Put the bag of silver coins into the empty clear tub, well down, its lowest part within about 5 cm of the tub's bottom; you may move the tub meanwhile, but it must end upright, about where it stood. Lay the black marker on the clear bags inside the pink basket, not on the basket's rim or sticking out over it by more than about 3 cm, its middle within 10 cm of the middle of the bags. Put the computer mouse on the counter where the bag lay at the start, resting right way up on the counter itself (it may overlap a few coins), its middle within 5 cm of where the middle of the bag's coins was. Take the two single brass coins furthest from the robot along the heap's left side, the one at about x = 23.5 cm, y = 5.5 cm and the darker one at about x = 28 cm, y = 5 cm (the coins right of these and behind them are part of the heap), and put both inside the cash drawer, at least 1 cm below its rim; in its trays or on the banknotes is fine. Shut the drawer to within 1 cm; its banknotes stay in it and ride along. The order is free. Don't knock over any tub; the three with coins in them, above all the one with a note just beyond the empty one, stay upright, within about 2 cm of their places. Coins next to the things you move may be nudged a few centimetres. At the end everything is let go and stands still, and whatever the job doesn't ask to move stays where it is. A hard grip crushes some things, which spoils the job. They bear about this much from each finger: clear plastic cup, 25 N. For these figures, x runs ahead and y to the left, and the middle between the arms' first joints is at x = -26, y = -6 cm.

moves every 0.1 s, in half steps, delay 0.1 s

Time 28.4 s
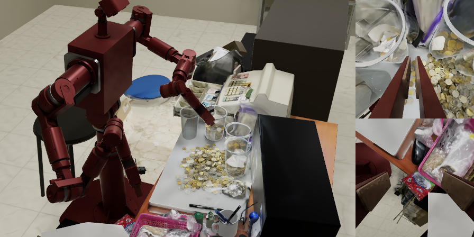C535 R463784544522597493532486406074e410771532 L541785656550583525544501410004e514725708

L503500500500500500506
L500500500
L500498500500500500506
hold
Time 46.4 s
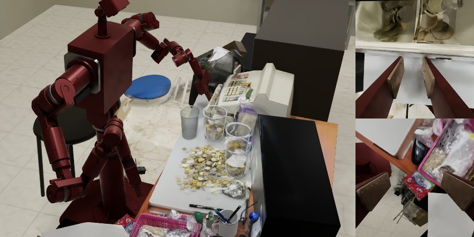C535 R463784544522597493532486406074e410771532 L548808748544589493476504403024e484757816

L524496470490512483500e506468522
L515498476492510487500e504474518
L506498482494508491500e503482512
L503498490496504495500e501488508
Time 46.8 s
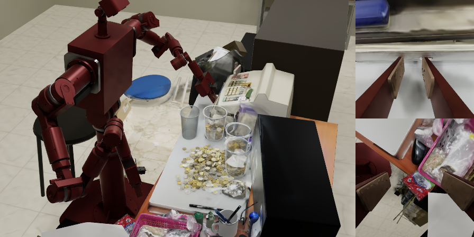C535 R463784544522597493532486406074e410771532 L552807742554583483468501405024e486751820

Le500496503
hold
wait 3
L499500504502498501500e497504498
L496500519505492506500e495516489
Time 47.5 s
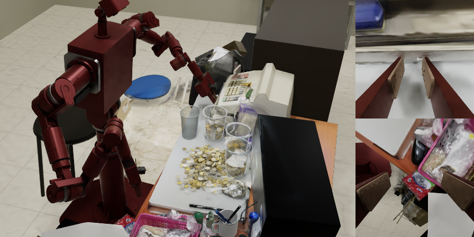C535 R463784544522597493532486406074e410771532 L553807741555582482468501405024e486750821

L487502532510488514500e494528481
L474504536510488520500e493534475
L471504531509488521500e495532477
L478504521507492515500e497522483
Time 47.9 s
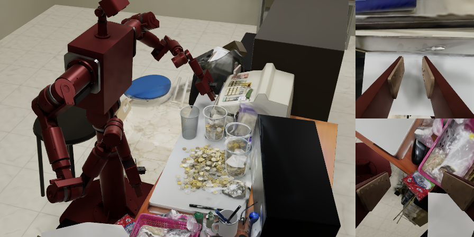C535 R463784544522597493532486406074e410771532 L549807748547588492475505403024e484755818

L490502507501498506500e497508493
hold
hold
hold
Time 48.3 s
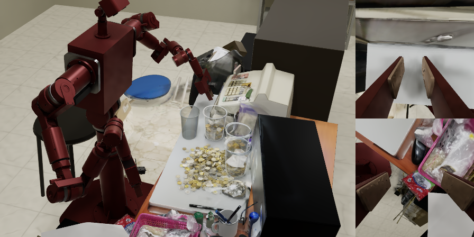C535 R463784544522597493532486406074e411771532 L547808750543590494477505403024e484757816

hold
R527478517500500500462
R556456535500500500462
R537470524500500500487
R510492507e510490493
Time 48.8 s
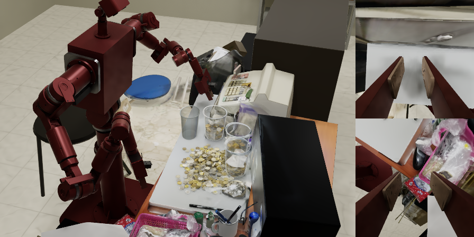C535 R469779548522597493532486406039e420769534 L547808750543590494477505403024e484757816

Re495496489
hold
hold
R507500500501502498500e500500500
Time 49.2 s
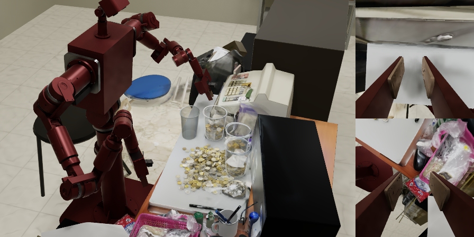C535 R470779549521597493532486406037e422767534 L547808750543590494477505403024e484757816

R529504504505506496500e508500506
R560508509511512495500e518502516
R585514512516518494500e528500523
R602522512517522493500e532500531
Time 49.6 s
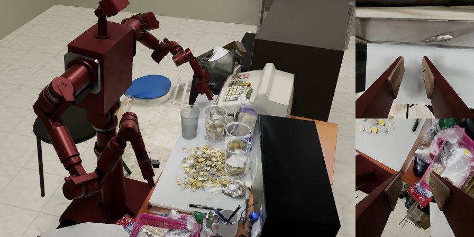C535 R479780549523597497525491404037e424768536 L547808750543590494477505403024e484757816

R614532513516526494500e538500537
R618542511513528495500e541496539
R615550511510526497500e541494542
R609560509507526500500e543492543
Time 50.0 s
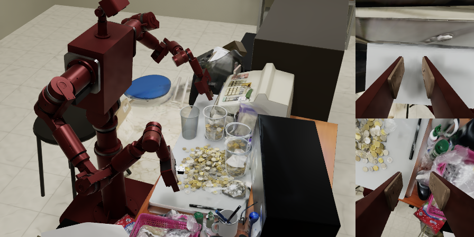C535 R504788552528596503505502400037e432767544 L547808750543590494477505403024e484757816

R597562508503524500500e539492542
R583564508498520499500e534492539
R569560507496516499500e529492535
R551552507496512502500e525490530
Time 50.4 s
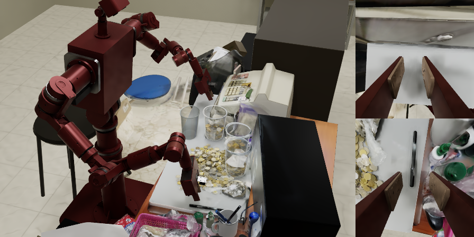C535 R523802553528596499488503401037e440766552 L547808750543590494477505403024e484757816

R535540506496508502500e518492523
R519522504e511496513
R506506502e502500504
hold
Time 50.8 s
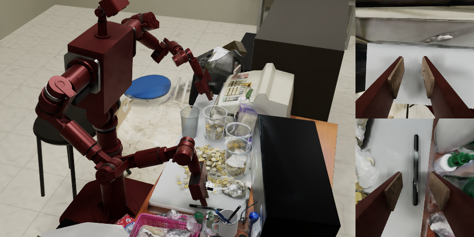C535 R530809554527596496483500401037e443765557 L547808750543590494477505403024e484757816

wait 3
R501518498e496504502
R500554497e487514505
R498558499e485516507
R497528500e492508504
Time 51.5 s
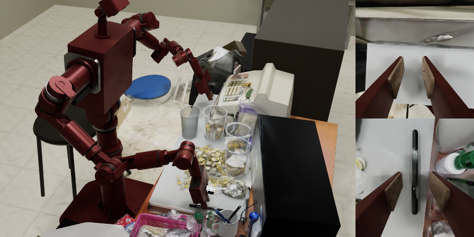C535 R530815554527596495482500402037e442766557 L547808750543590494477505403024e484757816

R498506499
hold
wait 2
R502500501500502500494
R502500501500502500494
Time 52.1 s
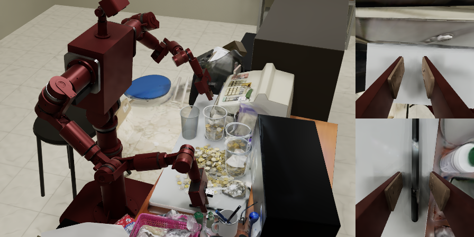C535 R530818554527596495482500402035e441767558 L547808750543590494477505403024e484757816

R500500500500500500489
R500500500500500500489
R500500500500500500489
R500500500500500500489
